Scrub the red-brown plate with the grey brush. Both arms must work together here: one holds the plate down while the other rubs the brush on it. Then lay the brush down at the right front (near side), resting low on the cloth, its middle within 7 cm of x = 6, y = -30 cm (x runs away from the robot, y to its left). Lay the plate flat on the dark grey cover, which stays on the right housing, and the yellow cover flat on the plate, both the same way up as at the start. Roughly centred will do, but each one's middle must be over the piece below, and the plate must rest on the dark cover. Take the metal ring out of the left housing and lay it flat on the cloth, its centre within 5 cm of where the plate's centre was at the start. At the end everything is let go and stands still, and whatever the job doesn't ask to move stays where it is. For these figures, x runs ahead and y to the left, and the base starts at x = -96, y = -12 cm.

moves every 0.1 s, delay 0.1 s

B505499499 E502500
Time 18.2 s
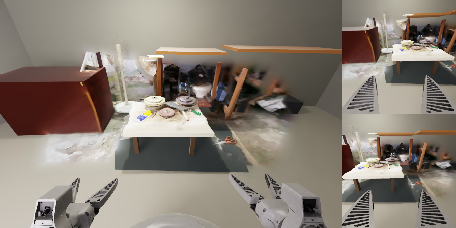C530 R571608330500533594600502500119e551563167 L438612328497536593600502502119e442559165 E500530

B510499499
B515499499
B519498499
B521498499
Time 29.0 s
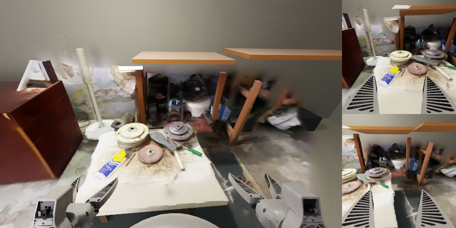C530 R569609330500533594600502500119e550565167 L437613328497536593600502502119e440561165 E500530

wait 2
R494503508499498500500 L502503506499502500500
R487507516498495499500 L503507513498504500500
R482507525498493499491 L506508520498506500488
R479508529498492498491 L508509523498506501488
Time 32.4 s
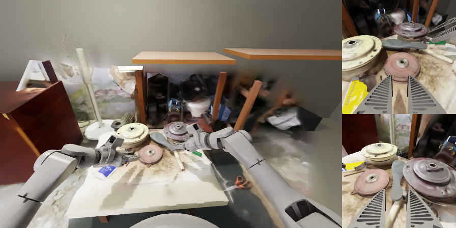C530 R509644409444561556571500571055e573601280 L453648389544563564582500443038e398591254 E500530

R486503514 L501502506
R490502512500499500500 L500501505
R492502510 L501500503
R492501508 L501499501
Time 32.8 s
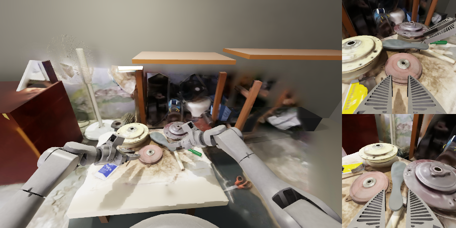C530 R505646414443561555570501571055e569598285 L453649391545563563581500442038e398590257 E500530

R492501505 L502499501
R494501505
R496502505
R496501504
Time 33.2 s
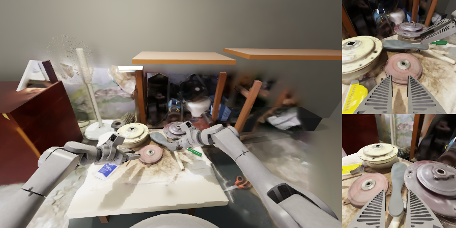C530 R502647416443561555570501572055e567597287 L453649392545563563581500442038e398590257 E500530

R496501504 L501500500500501500500
R496501504
R497501504
R499501503
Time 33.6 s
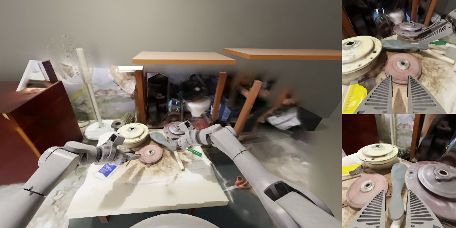C530 R501648418443561555570501572055e565596288 L454649392546563562581500441038e398590258 E500530

R500500502
hold
hold
R497509503 L504506506
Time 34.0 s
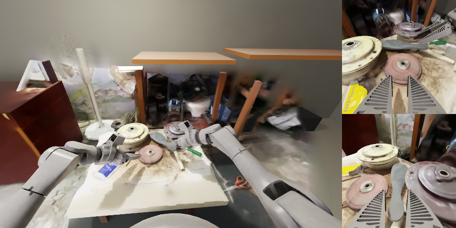C530 R501648418443561555570501572055e564596289 L454649392546563562581500441038e399590258 E500530

R494517506501501500500 L508512512
R490524510 L511516518
R486526512500502500500 L512519521
R486517512 L508516514
